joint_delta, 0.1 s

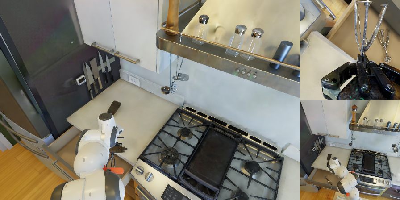R joints -24 -6 67 -132 8 130 -2, 360 351 67, -4 0 -100, -63 78 2, 9. Camera -29 -202 1164, 59 40 -70, 57 -82 0

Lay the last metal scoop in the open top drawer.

R563444484477543511419491
